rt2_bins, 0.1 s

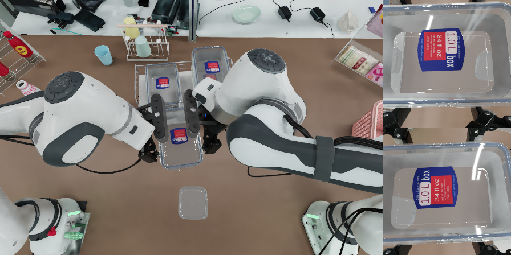R 240 -19 294, -5 32 -95, 99 16 1, 88. L 220 111 292, 5 -32 -95, -99 -17 0, 88. Camera 1 4 909, 40 1 -91, 1 -100 0

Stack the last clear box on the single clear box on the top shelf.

0 140 138 141 128 128 127 2 140 138 141 128 127 127 2
